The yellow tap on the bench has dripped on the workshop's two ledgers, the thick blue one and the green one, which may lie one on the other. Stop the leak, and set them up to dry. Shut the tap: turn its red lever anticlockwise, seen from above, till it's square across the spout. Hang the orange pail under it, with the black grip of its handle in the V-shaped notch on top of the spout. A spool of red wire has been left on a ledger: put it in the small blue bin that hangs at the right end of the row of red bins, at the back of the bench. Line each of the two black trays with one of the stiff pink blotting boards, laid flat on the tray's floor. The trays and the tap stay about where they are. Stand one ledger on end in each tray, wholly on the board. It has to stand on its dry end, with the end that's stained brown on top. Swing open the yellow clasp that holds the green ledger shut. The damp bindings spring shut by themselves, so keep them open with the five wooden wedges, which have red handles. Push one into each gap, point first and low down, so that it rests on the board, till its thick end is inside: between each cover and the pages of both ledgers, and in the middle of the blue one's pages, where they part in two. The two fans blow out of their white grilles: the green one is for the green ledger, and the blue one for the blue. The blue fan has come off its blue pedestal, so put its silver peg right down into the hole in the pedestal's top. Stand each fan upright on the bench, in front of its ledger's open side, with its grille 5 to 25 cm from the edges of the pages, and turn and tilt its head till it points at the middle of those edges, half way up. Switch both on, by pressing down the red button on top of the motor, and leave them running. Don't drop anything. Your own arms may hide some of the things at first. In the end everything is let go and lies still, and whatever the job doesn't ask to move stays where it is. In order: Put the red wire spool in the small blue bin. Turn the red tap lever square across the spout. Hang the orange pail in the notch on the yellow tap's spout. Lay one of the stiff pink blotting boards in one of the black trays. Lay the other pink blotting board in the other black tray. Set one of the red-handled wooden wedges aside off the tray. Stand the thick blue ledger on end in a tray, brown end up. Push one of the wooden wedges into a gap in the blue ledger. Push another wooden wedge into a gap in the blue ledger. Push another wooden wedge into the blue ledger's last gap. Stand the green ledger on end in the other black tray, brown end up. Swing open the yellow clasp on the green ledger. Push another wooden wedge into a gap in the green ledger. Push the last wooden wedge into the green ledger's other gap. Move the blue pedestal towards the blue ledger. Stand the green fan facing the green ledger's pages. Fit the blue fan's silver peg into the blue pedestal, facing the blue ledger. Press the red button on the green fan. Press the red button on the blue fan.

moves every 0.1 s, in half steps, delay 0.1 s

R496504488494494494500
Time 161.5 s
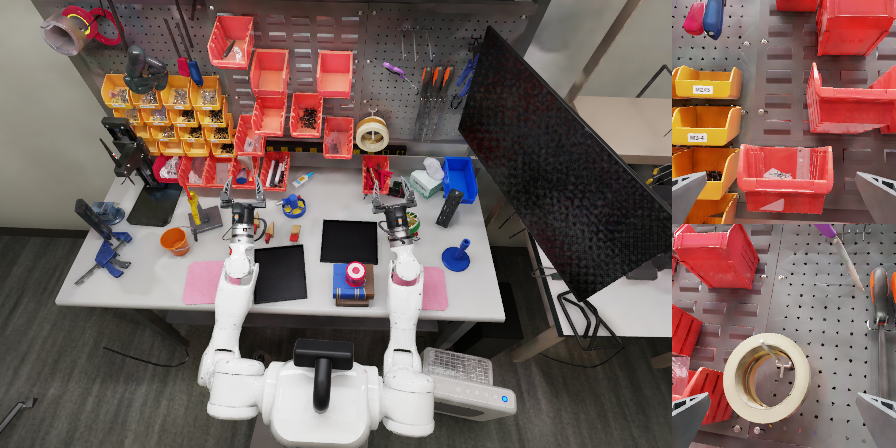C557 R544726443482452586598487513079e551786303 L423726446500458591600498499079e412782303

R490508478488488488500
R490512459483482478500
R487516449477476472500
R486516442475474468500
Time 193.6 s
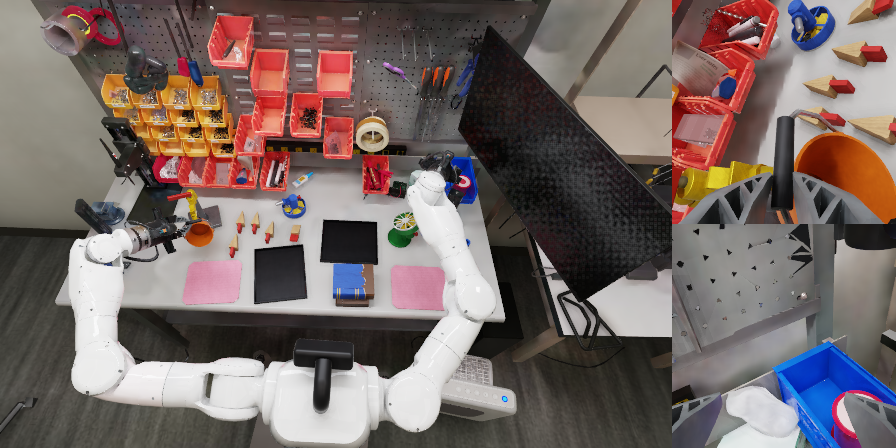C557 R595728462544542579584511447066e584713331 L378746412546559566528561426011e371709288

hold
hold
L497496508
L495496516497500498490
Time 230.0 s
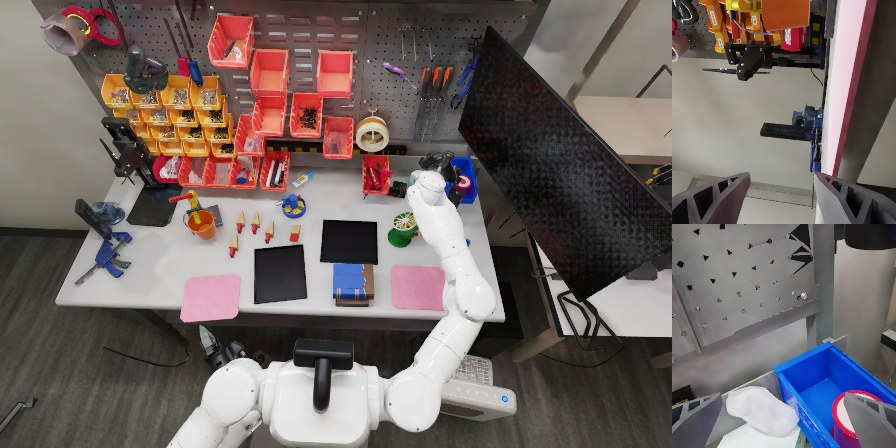C557 R595728462544542579584511447066e584713331 L388789337442485580495599515034e399747231

L532536501480508495500
L518516502490506496500
L508502503
L502496504
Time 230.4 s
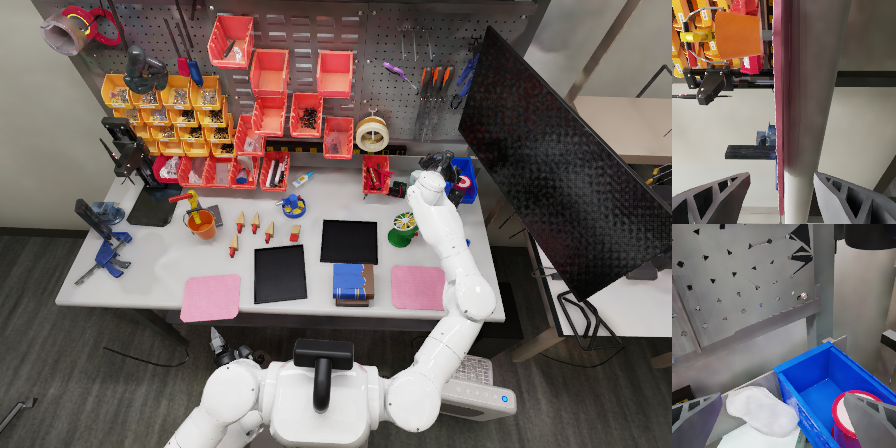C557 R595728462544542579584511447066e584713331 L395797338448500586500600500034e398744230

L502496504
L501498503
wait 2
L491496515
L482496529
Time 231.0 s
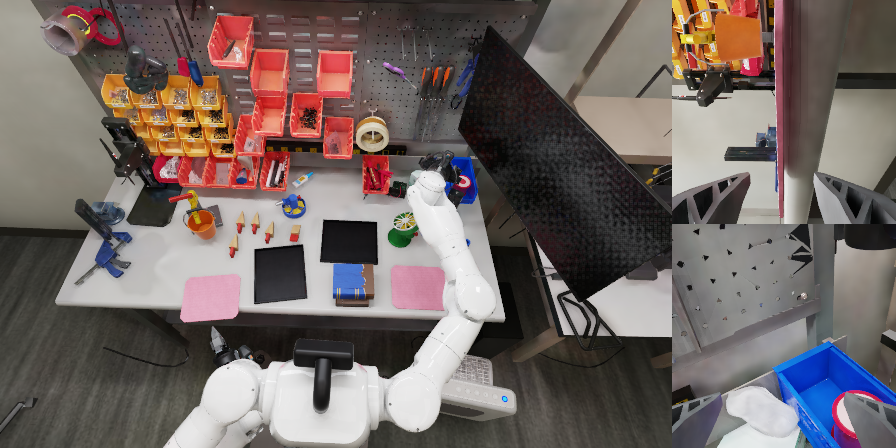C557 R595728462544542579584511447066e584713331 L395797339449501586500600499034e398744230

L475492544502498501500
L472492549e498520511
L478492540e503518507
L480492528
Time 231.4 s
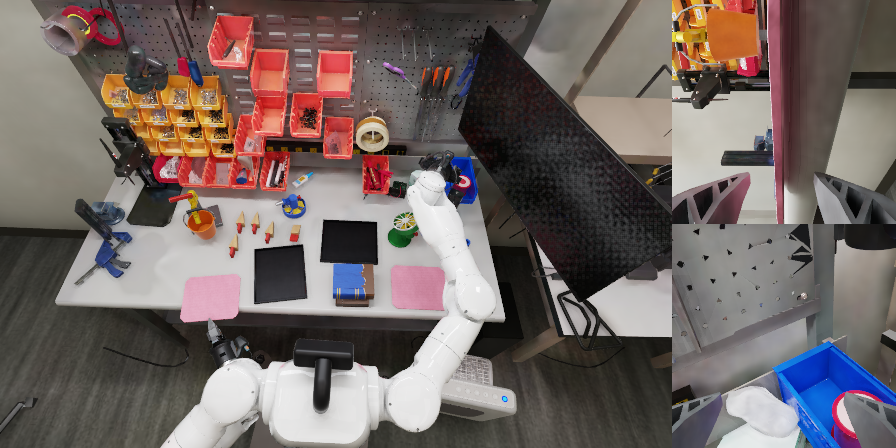C557 R595728462544542579584511447066e584713331 L391797346449501586500600499034e396746233

L492496514503498499466
L497498505503500499466
L500502500500500500479
hold
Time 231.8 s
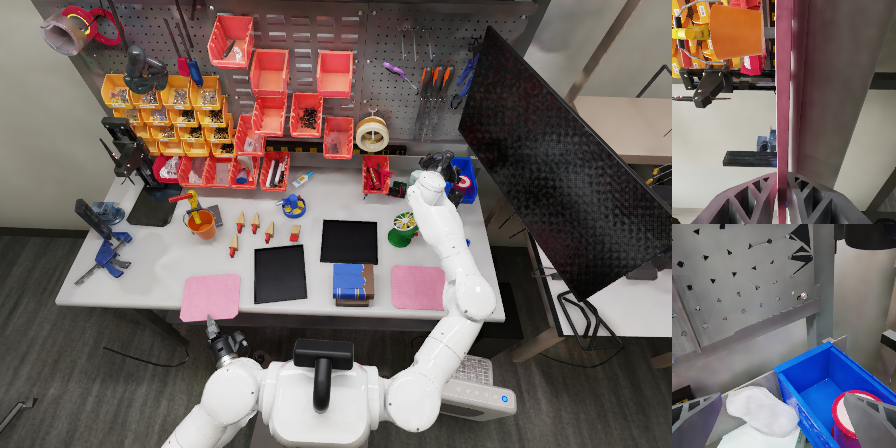C557 R595728462544542579584511447066e584713331 L389796349448499586500600501004e396748233

hold
hold
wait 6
L500476500
L500454500
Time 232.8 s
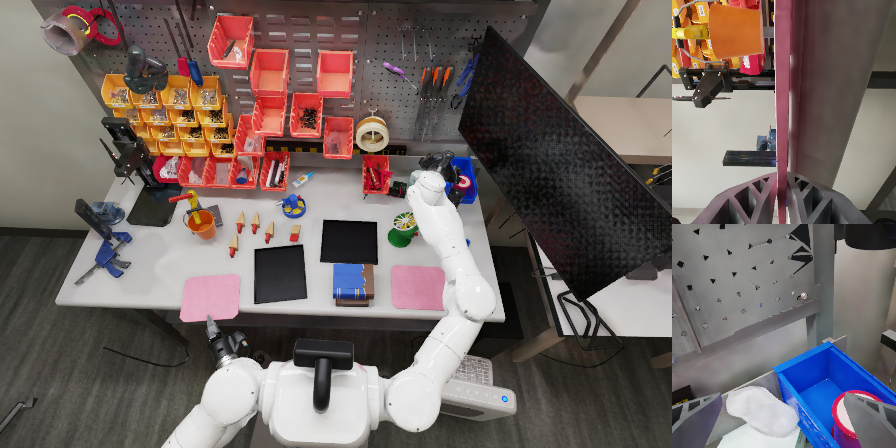C557 R595728462544542579584511447066e584713331 L389795349448500585500600500004e396746233

L509438508504510498497
L515438514506520494497
L524448522507534493497e470418503
L533458527508542491497e468418513
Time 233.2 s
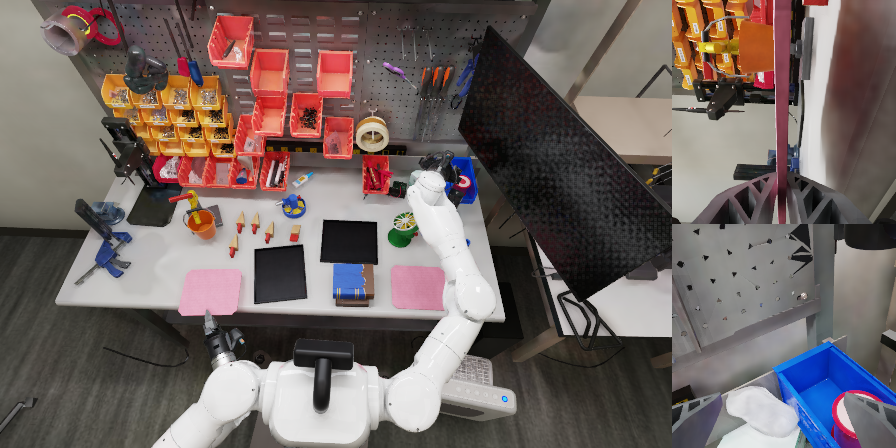C557 R595728462544542579584511447066e584713331 L391785351457499590503600503004e391736234

L533464527509546494497
L536462529509548494497
L534468528507548497497
L537466532506550499497
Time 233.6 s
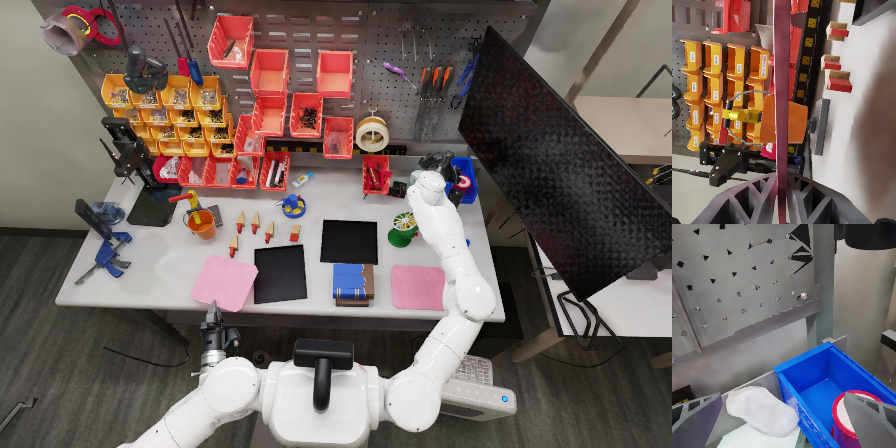C557 R595728462544542579584511447066e584713331 L400777357489495599513599507004e385722238

L537470532505550503497
L538470533504550505497
L537474535502550508497
L537474535502548513497
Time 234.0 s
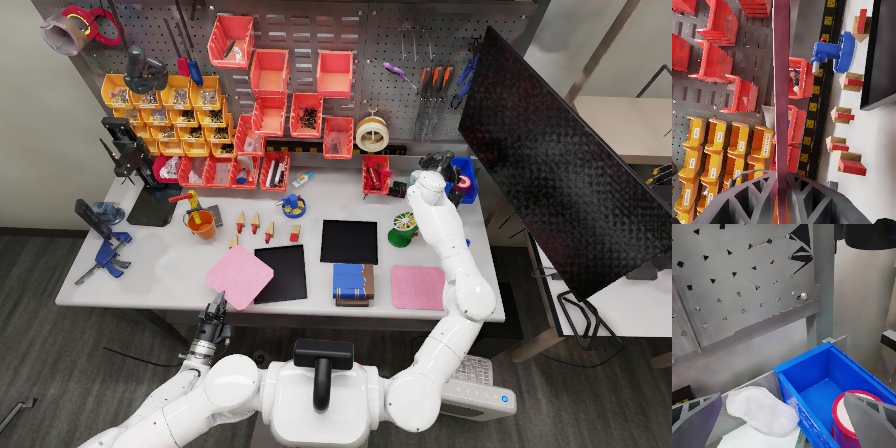C557 R595728462544542579584511447066e584713331 L408771363525491596515599505004e380715246

L538476538500546519497e479482546
L541476540498546522497e479486546
L546478540495544527497
L543478541495540530497
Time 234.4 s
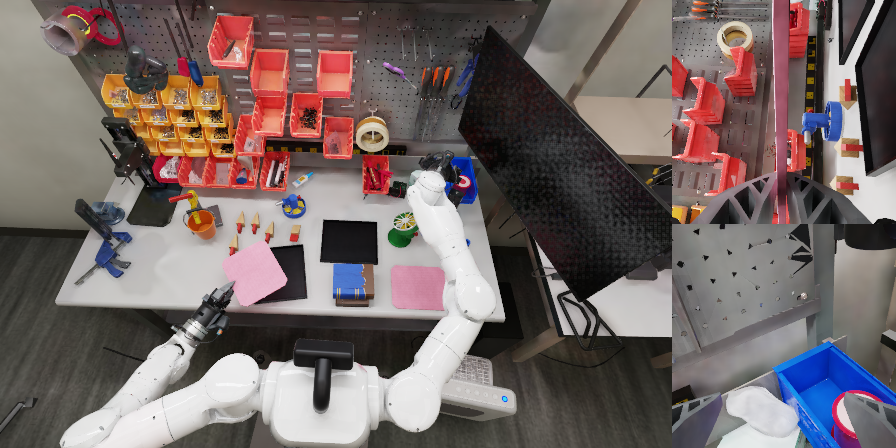C557 R595728462544542579584511447066e584713331 L418767370557499582503600499004e376712254

L545480542495536535497
L545482544495532539497
L550484545494528541497
L552484546493524542497
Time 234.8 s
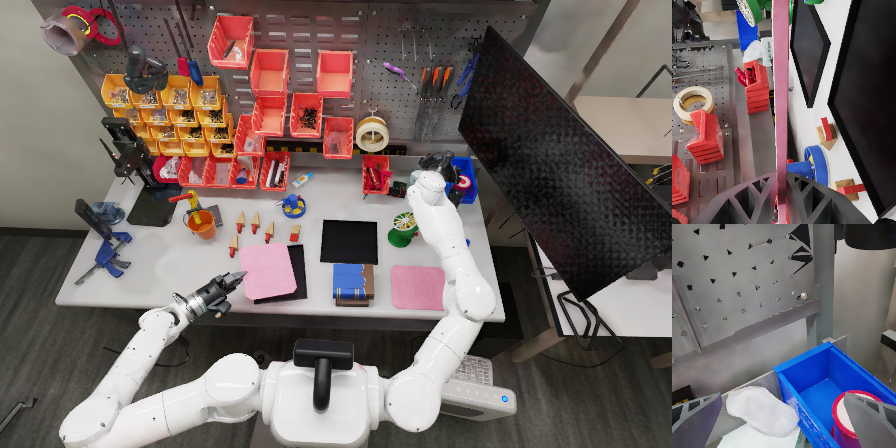C557 R595728462544542579584511447066e584713331 L427766378573521565477597495004e374712260

L551488543494518543497
L553488540495514542497
L543490529495510530497
L532490520497508520497
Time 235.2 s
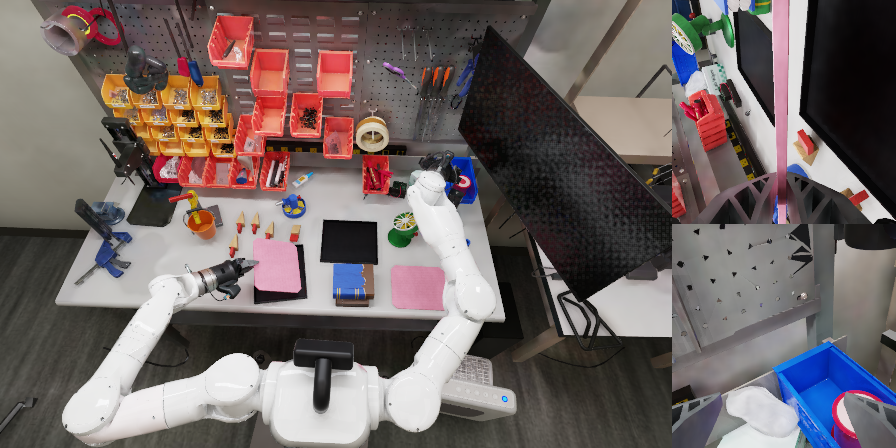C557 R595728462544542579584511447066e584713331 L436765387569546556449586493004e372714268

L515496509498504511497
L511494502
L506498499
L504498498
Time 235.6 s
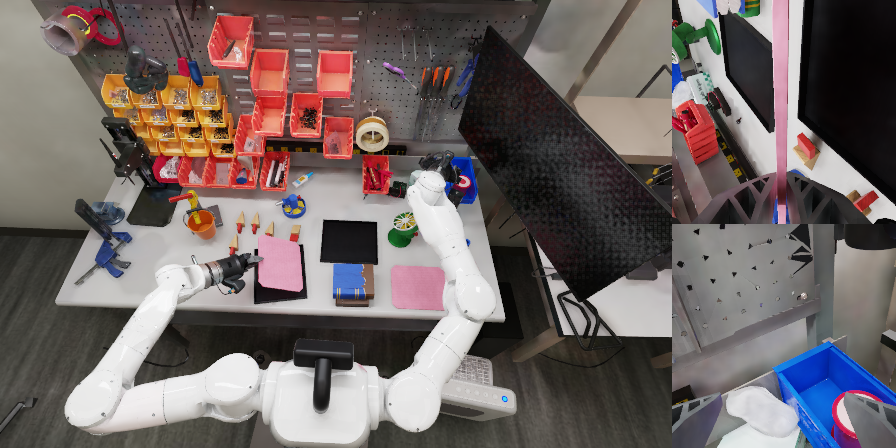C557 R595728462544542579584511447066e584713331 L438765389567551554443582493004e371715272

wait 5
L503518502
L505536503503500499497
L504548500
L503546499
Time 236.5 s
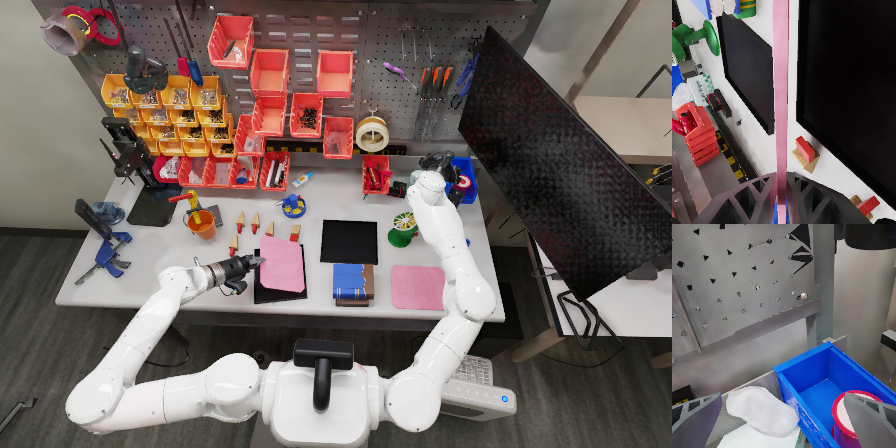C557 R595728462544542579584511447066e584713331 L439767389567550554443582495004e371715273

L499536502499500502525
L494530501498500503525
L488532500499500506518
L484536499498500511500
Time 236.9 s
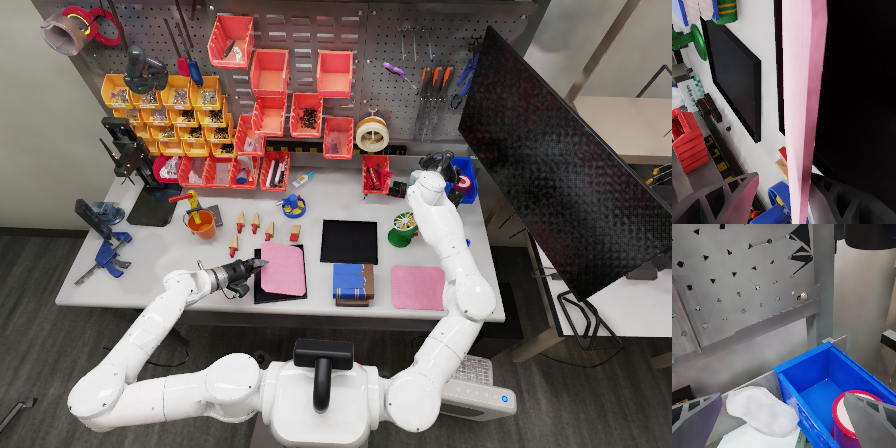C557 R595728462544542579584511447066e584713331 L439775389567552553442581495026e371715275

L482542498498500515500
L481544500497498520500
L482544498497498520500
L489542495498500518500
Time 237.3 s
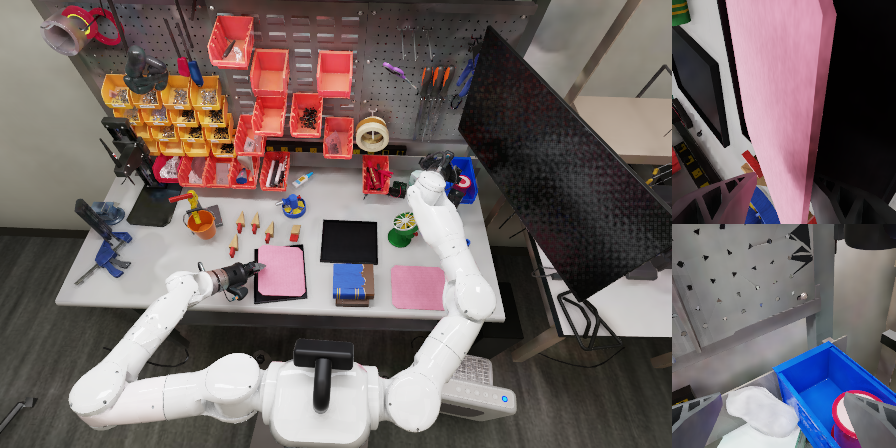C557 R595728462544542579584511447066e584713331 L436782389561559553434575493027e371716276

L486538496497502517500
L482536496496502514500
L478520498499500509500
L475510499
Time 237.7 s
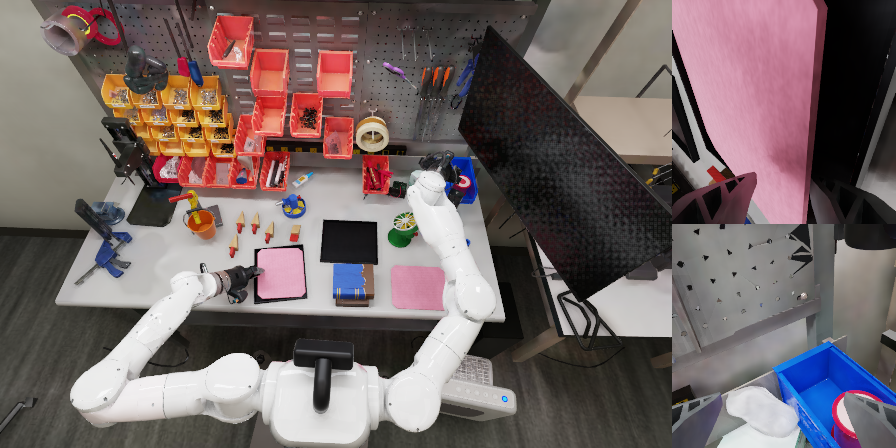C557 R595728462544542579584511447066e584713331 L433789388554566552425566493027e370716277

L473502498
L471500498
L479500499
L489502503
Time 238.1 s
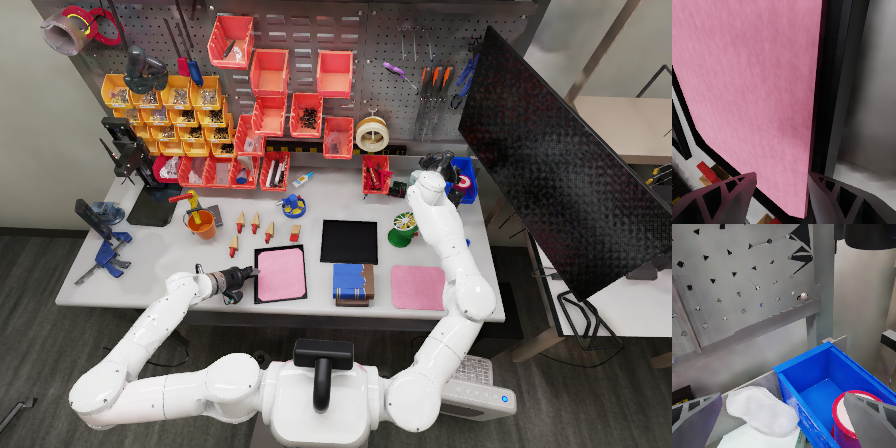C557 R595728462544542579584511447066e584713331 L429790388553567552425565493027e371715276

L494502501
L494502501
hold
hold
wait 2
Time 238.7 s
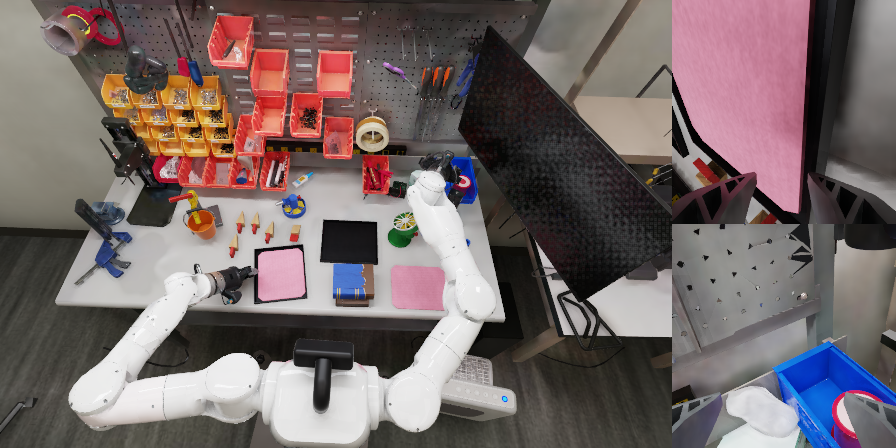C557 R595728462544542579584511447066e584713330 L428790388553567552425565493027e371715275

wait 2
R496512479492496502490 L496476500
R493524458483490504490 L491452499
R493540428475484506494 L486422503
R487552407469480504500 L489410503
R485564399466476505500 L493418503
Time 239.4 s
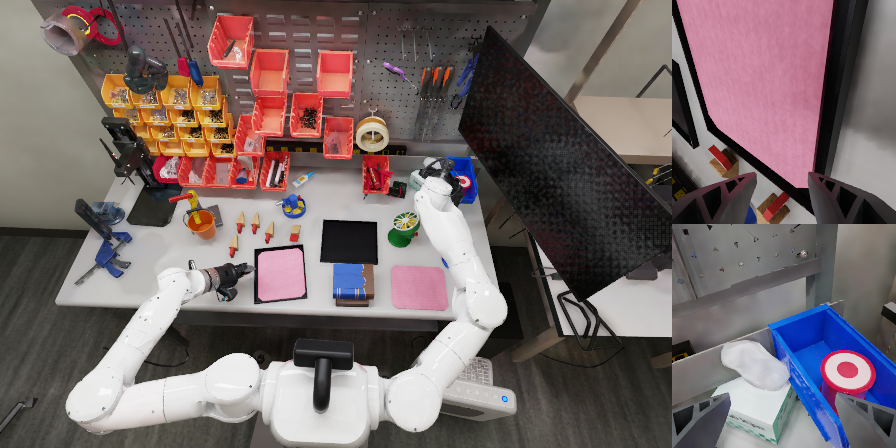C557 R594734454538552576587507452057e589713326 L426783387553568551425565492027e371715273

R482570400468476506500 L498434503
R488578401468478506500 L502464501
R487588403468478506500 L501484503
R488594406468478506500 Le502488501
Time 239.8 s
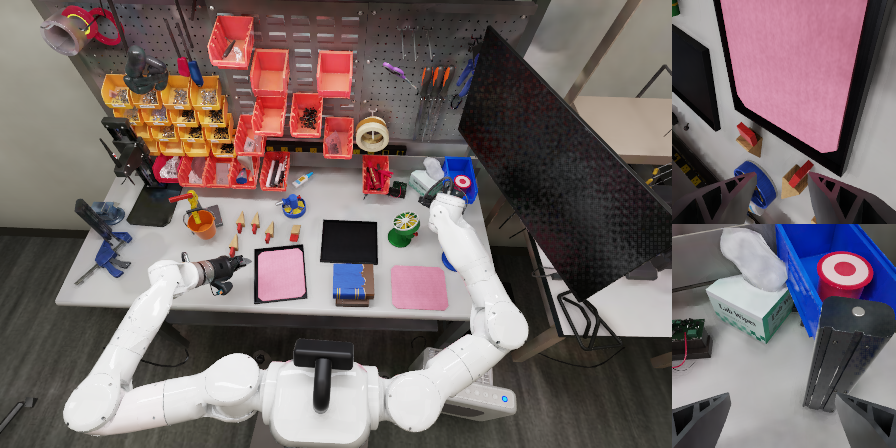C557 R590748434523571567594501467057e599715314 L425770388553567552425565492027e371714271

R488598408468480506500 Le502486501
R486602412469480504500
R488604413469480504500
R489602418471482505500
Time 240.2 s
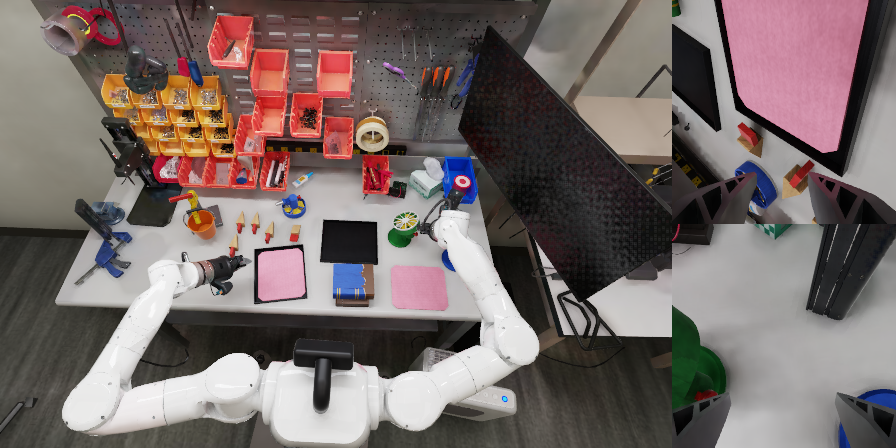C557 R587770413510586550599499483057e605718305 L425770388553567552425565493027e371713271

R490596425475484506500
R492574444482488503500
R500552458486492501500
R500522481493496500500
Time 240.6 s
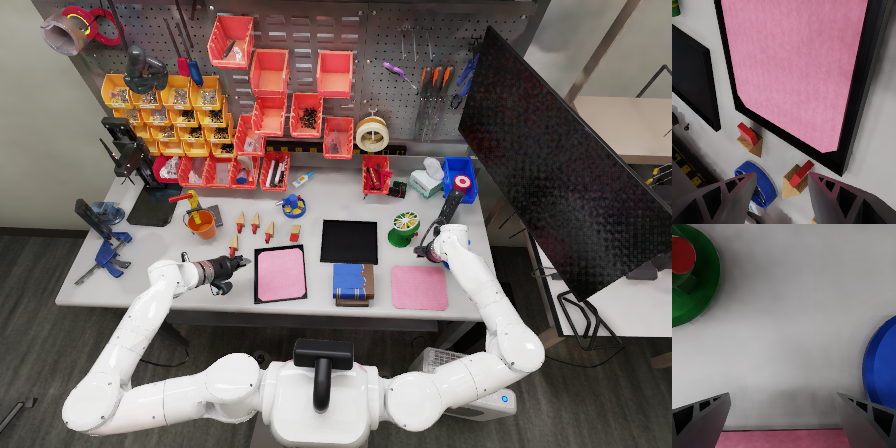C557 R585787400502593536600501494057e607719300 L425770388553567552424565493027e371712271

R504508493
hold
hold
hold
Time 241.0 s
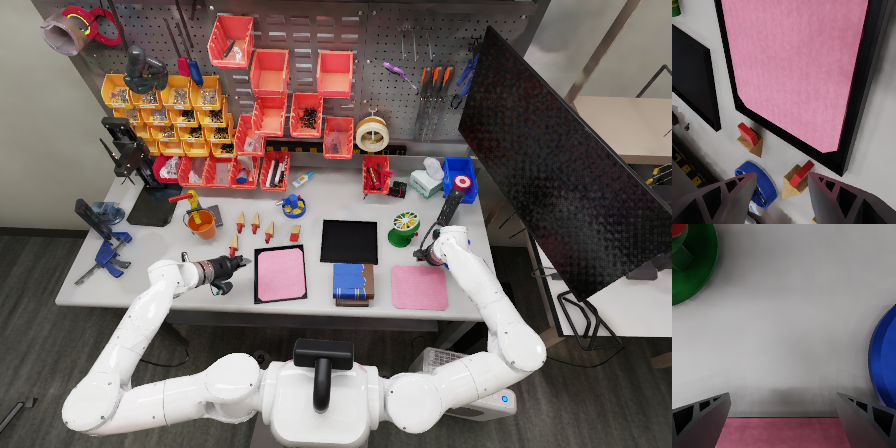C557 R585789398501594534600500495057e607717300 L425770388553567552425565493027e371712271

R503518502
R505538503
R505538496
R501526491
R501514491
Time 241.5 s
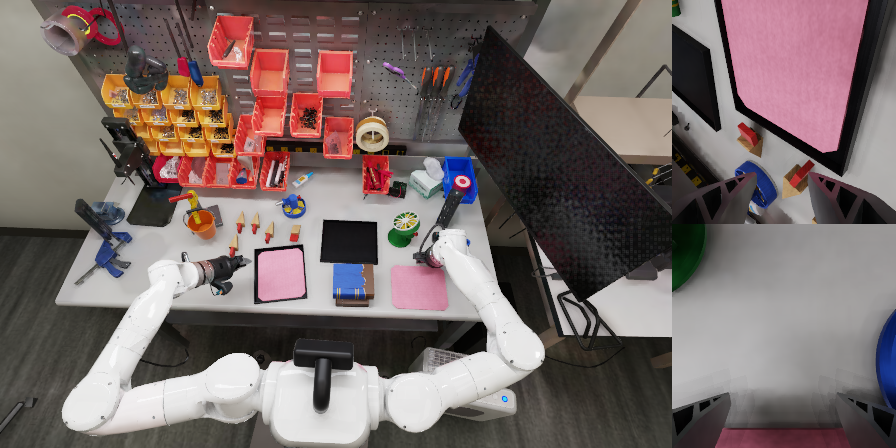C557 R586794398502594534600500495057e607718300 L425770388553567552425565493027e371712271

R500510488
R502508489e503488492
R502508489e503484492
R504504486498504499500
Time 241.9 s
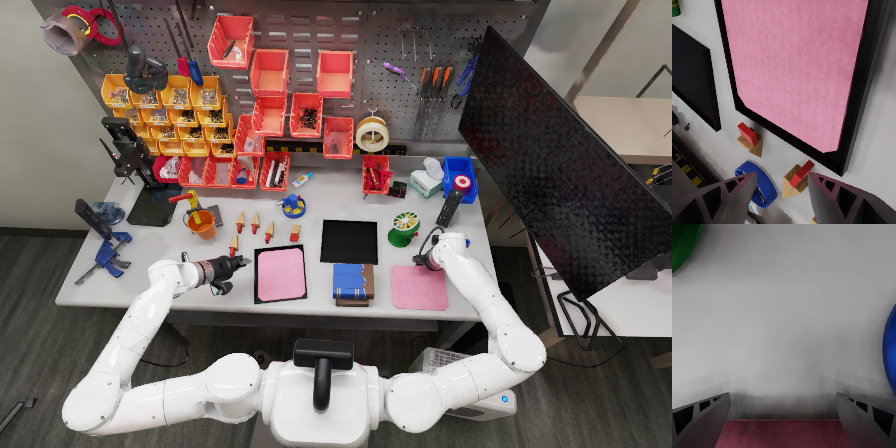C557 R585796397501594534600501495057e607718299 L425770388553567552425565493027e371712271

R503506483498508499500
R503506480497510501500
R501506479497508501500
R502506478496508500500
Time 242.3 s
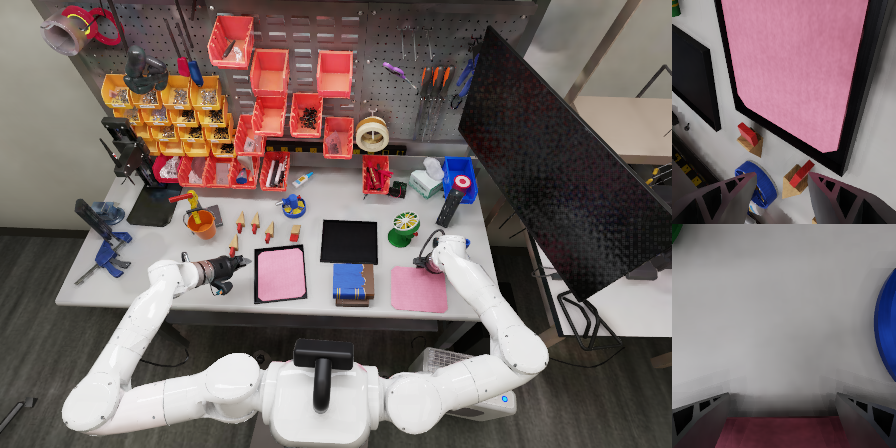C557 R586797394503594533599500490057e608717297 L425770388553567552425565493027e371712271

R501506475496510500500
R502506473497512501500
R502506471497512501500
R501506468497510501500
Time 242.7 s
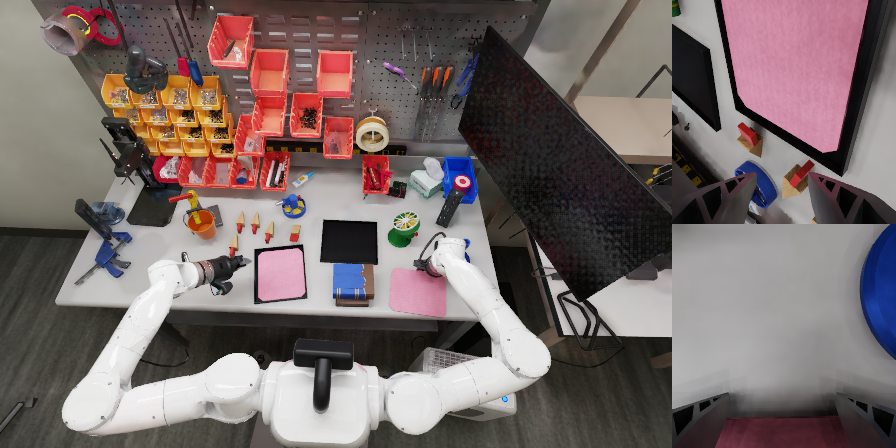C557 R587797390506595532598500482057e609717295 L425770388553567552425565493027e371712271

R499504467497510501500
R499504467497512501500
R499504467500514500500
R498502466500514500500
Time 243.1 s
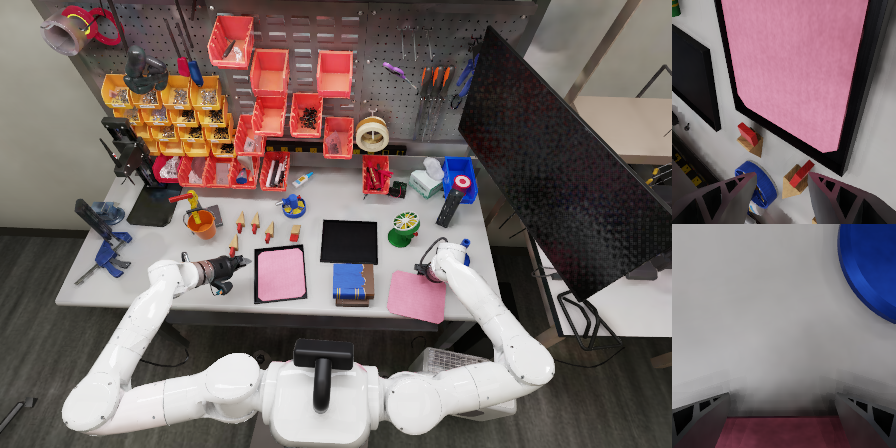C557 R587797385508595530597500475057e609717292 L425770388553567552425565493027e371712271

R496502465497514501500
R493504465497514501500
R494504468500512500500
R492504467500510500500
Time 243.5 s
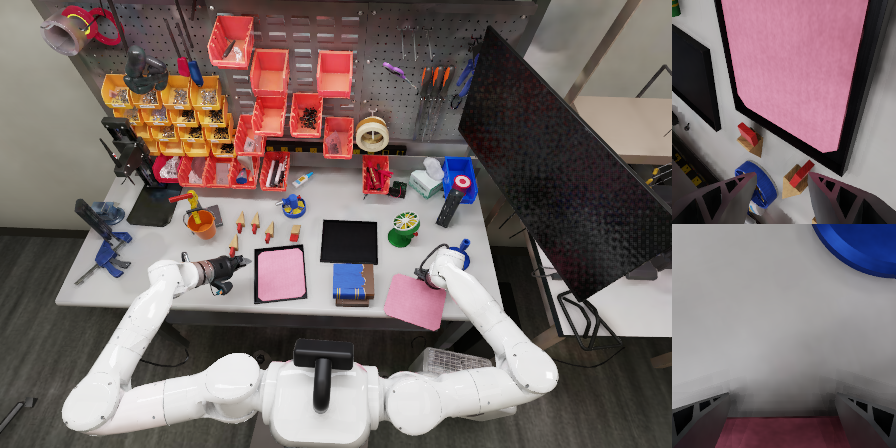C557 R586797379511595529594500465057e610718288 L425770388553567552425565493027e371712271

R493506470499510502500
R492508474497508501500
R494506482
R493506481497502501500
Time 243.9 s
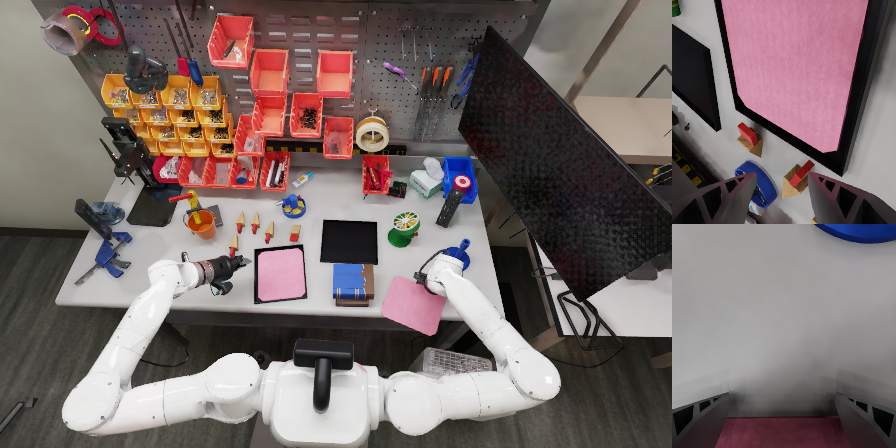C557 R585797375514595530591500458057e611719285 L425770388553567552425565493027e371712271

R494506480499504502500
R493506477497506501500
R495506478497506501500
R494506482
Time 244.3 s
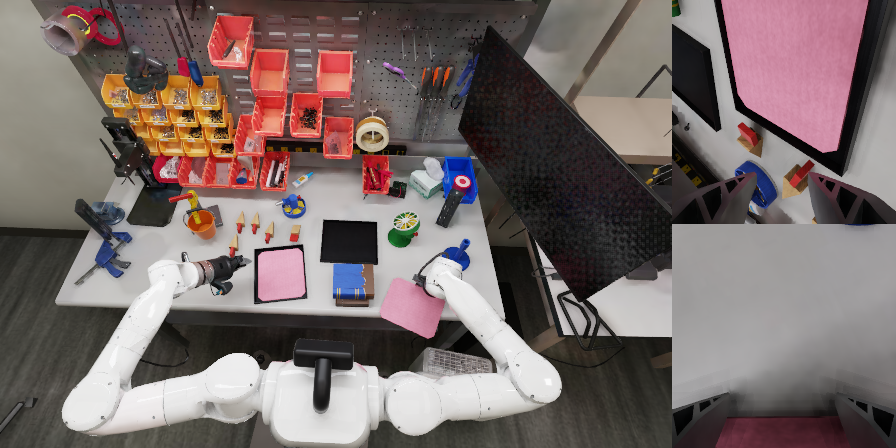C557 R585797372515595529589500455056e611719283 L425770388553567552425565493027e371712271

R497506486
R499506490
R498508492
R498506492
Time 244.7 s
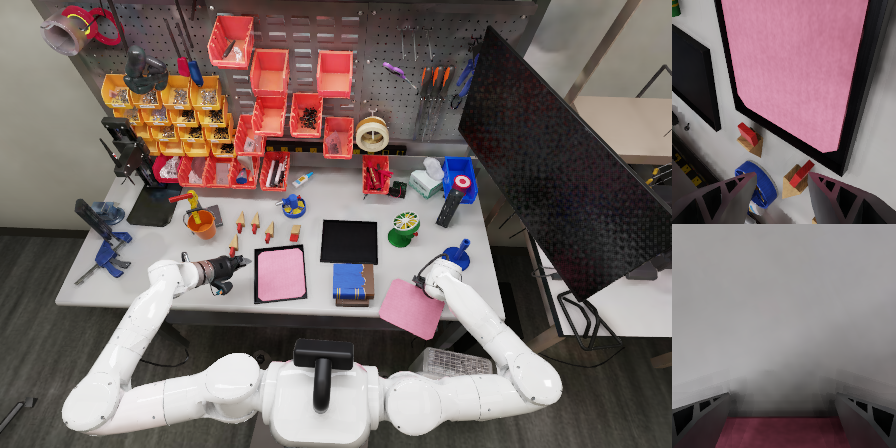C557 R584797371515595529589500454056e611719283 L425770388553567552425565493027e371712271

R500500500500500500500
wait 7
R506490509
R512478519497500501500
R520448522501500498500
R522420521506500494500
R543440517517502484478
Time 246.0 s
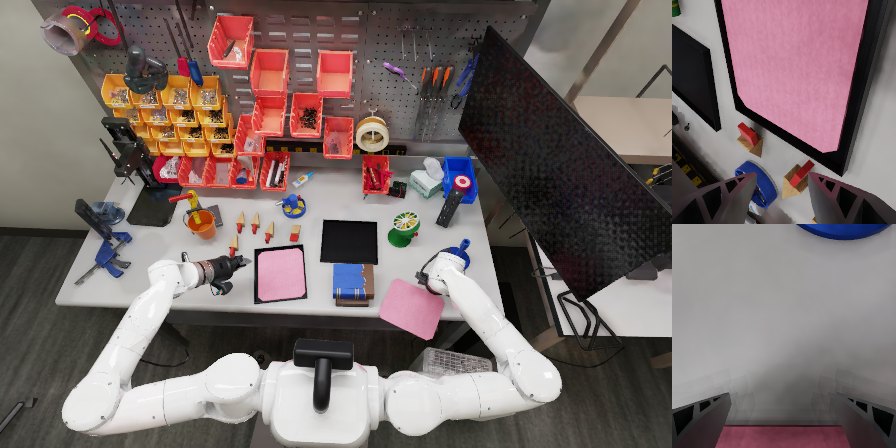C557 R587791372515595527589498455056e611719283 L425770388553567552425565493027e371712271

R565470517523504474478
R581496506528504466487
R589506504530502462500
R588510495530500462500
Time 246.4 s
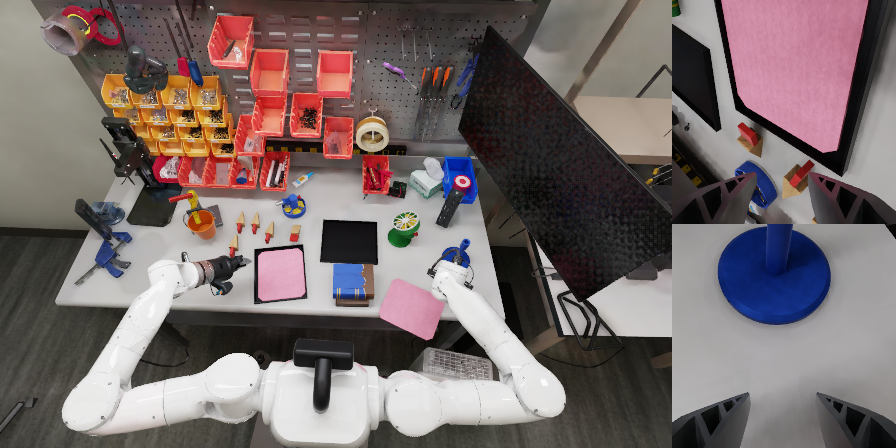C557 R599785376532586541587490452035e612720278 L425770388553567552425565493027e371712271

R583506495530498460500
R573500489528496459500
R564494483527494460500
R552484476525490459500
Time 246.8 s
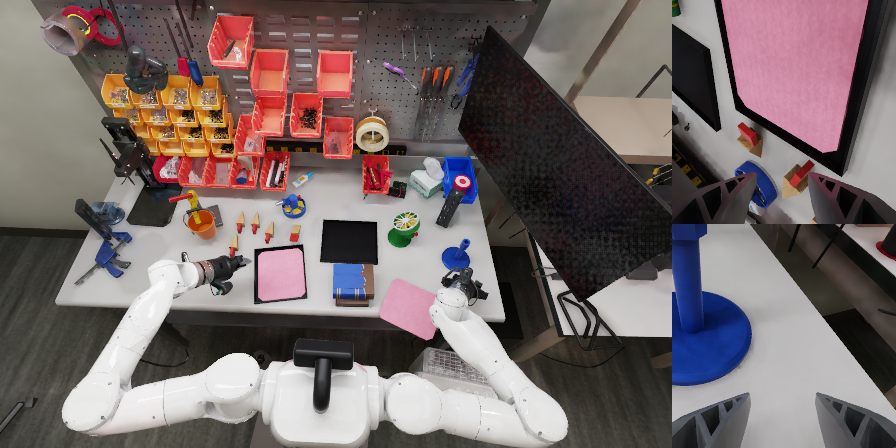C557 R619784376556557560582474449035e611726262 L425770388553567552425565493027e371712271

R546478472524488458500
R533468466521486459500
R525462459519484458500e480474441
R513458456518480459500e478466444
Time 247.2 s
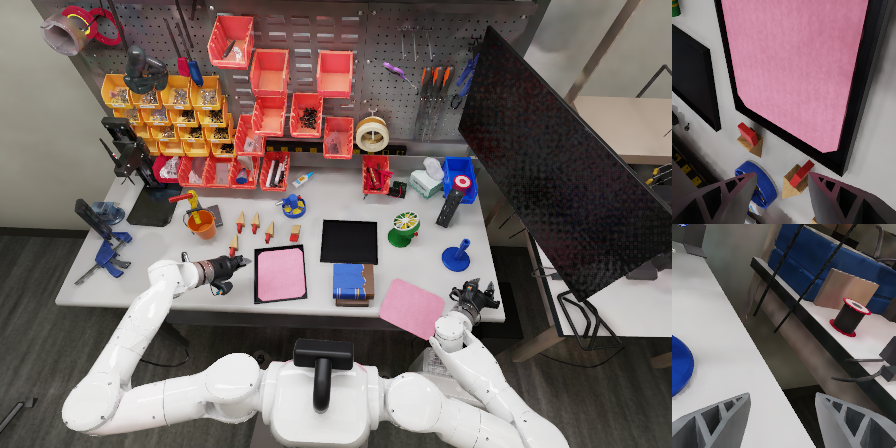C557 R628776371562525574576458450035e607726249 L425770388553567552425565493027e371712271

R504456455515478457500
R494462456515476457500
R486474458511474460500
R475490464508472460500
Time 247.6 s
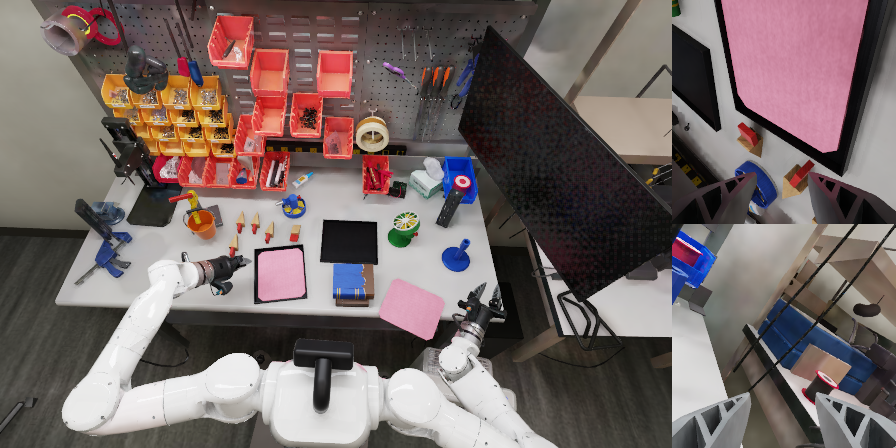C557 R627766363551497586569442457035e603720240 L425770388553567552425565493027e371712271

R466496467507468462500
R455512470506464464500
R452516471503464464500
R448528470500464465500
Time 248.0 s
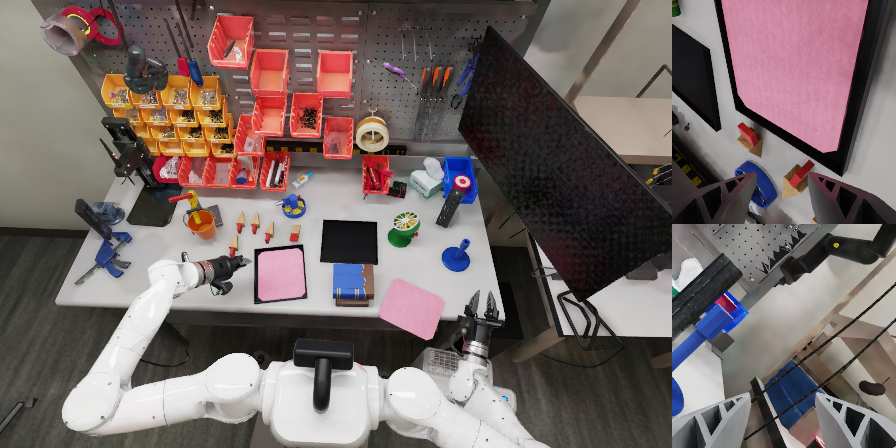C557 R618765357526480595560426469035e602717239 L425770388553567552425565493027e371712271

R449530468502464463500e512506522
R450540462502464463500
R450544460499462464500
R450552455497462463500
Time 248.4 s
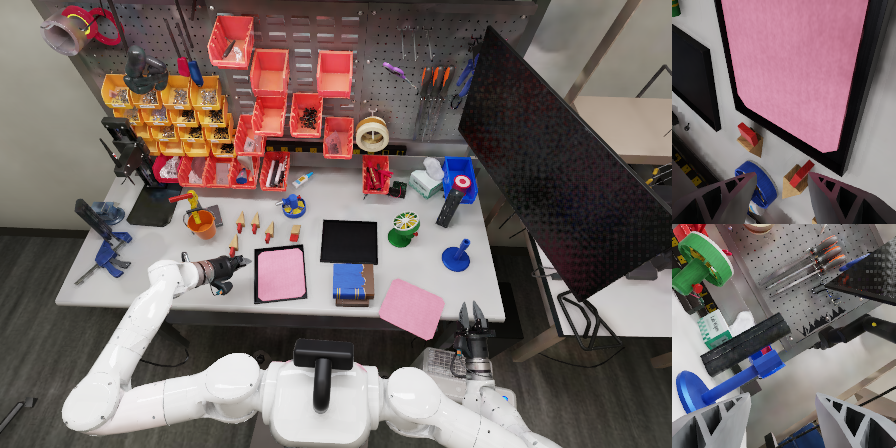C557 R608770351498476597547414480035e604718242 L425770388553567552425565493027e371712271

R452556452497464463500e502524504
R453564447495464462500e499528497
R459566444495466462500
R461566445496468465500
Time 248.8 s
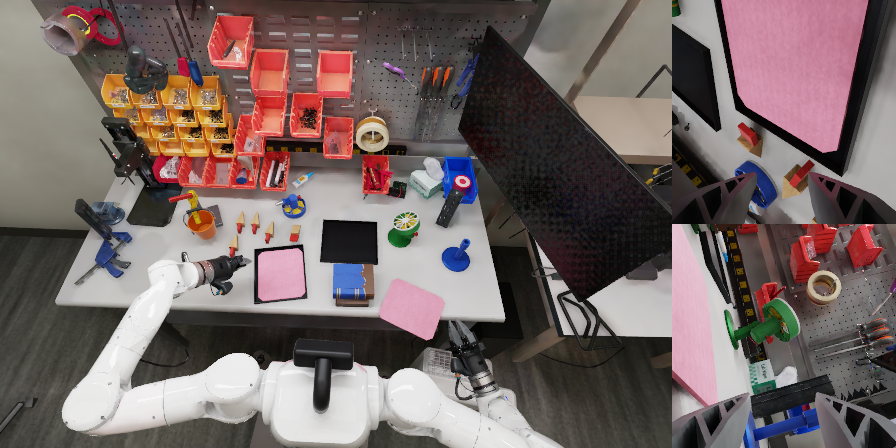C557 R595784339462485592523403494035e605722244 L425770388553567552425565493027e371712271

R459566449495468466500
R469550459495476474500e497516493
R479534473497482482500e491516480
R495514490500492493500
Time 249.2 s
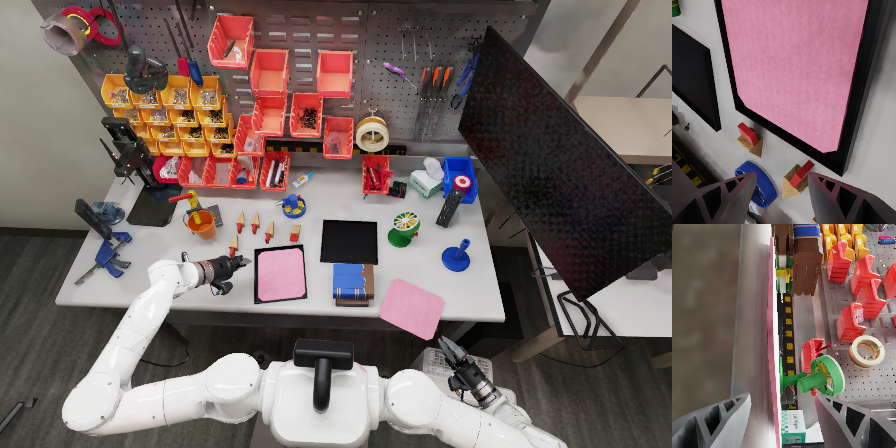C557 R587796329443499582502400500035e606724247 L425770388553567552425565493027e371712271

hold
hold
hold
hold
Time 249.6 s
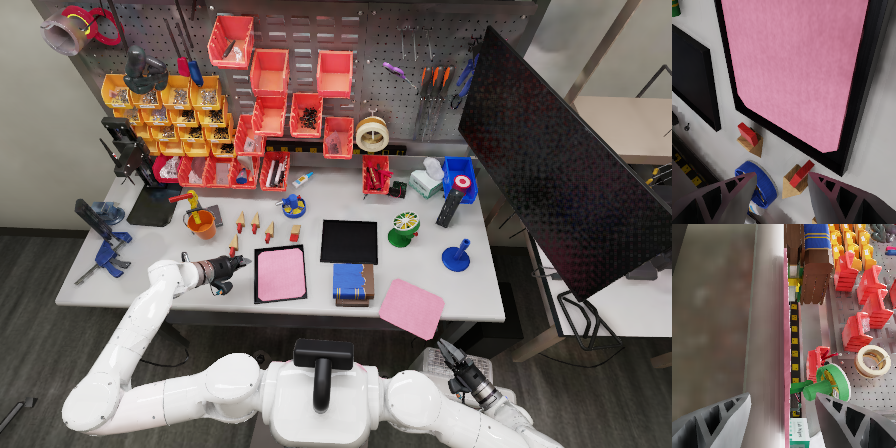C557 R587797328441500581500400500035e606726245 L425770388553567552425565493027e371712271

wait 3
R491498515
R480498528
R472496541
R470496545503502499500e494510487
R474494538e492512483
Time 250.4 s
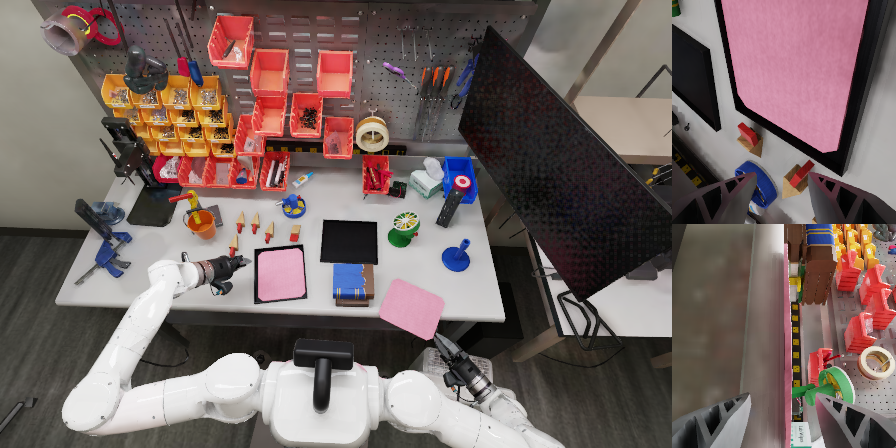C557 R583797334441500581500400501035e606726246 L425770388553567552425565493027e371712271

R481494526
R491500511500500500465
R498500503500500500465
R500502500498500499479
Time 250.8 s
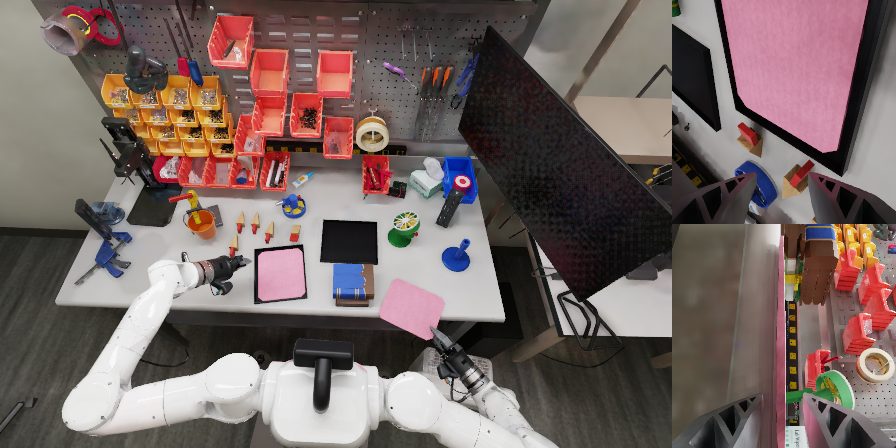C557 R580796339442499581500400499021e605728244 L425770388553567552425565493027e371712271

hold
hold
hold
hold
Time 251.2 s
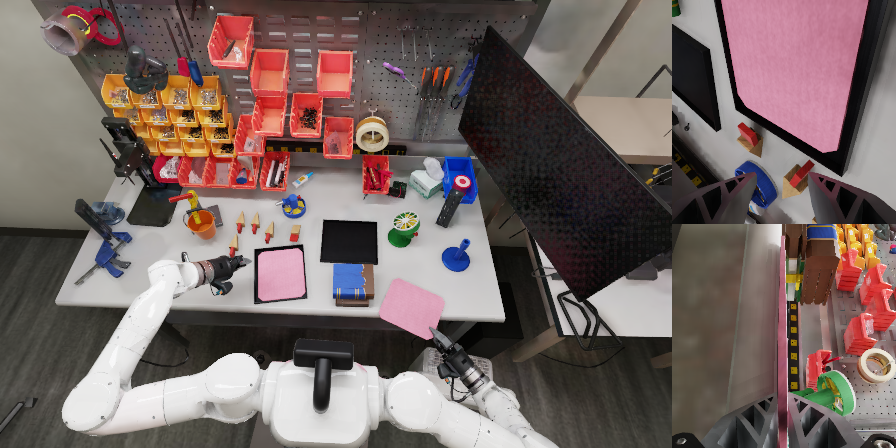C557 R580796339441500581500400500004e605727244 L425770388553567552425565493027e371712271

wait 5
R500476500
R500454500
R496420507
R490402513501498498497
R485382521503496495497
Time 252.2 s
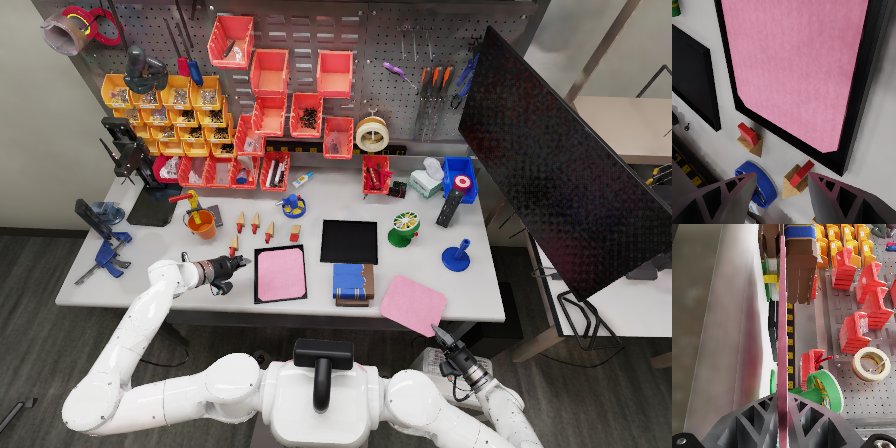C557 R580786339441501581500400501004e601722237 L425770388553567552425565493027e371712271

R480372528501496494497
R465376544501492491497
R455386557501490487497e489446498
R439412575499486483497e514456527
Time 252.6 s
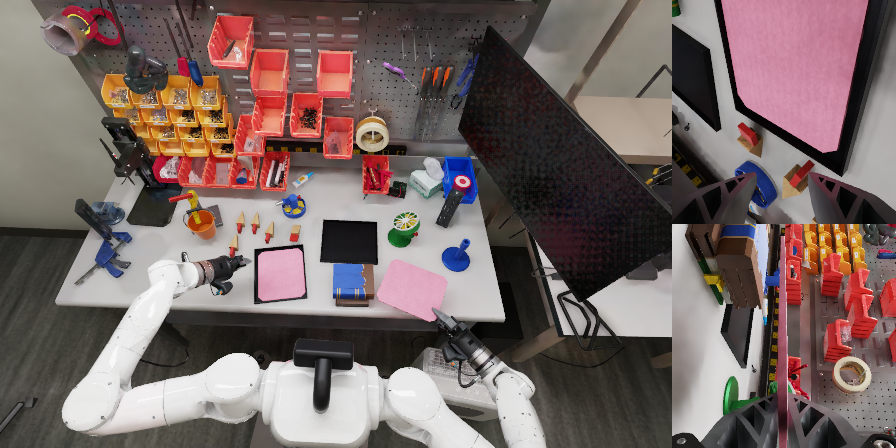C557 R575763347439505579494400502004e595713229 L425770388553567552425565493027e371712271

R428440587495484481497
R417466597498480480497
R416482601498480480497
R417492604496482479497
